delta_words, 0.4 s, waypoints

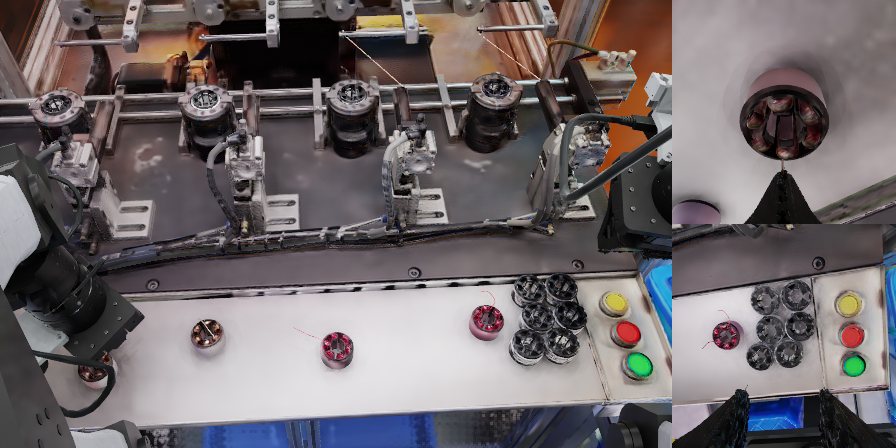R 256 441 308, -8 97 24, 99 11 -11, 36. L -231 587 287, 10 99 10, -78 1 63, 1. Camera 622, 0 80 60, 100 0 0

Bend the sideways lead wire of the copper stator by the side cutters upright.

R open 1 L right 2 up 4 near 1 tipaway 5 cw 6 tipright 4 close 1
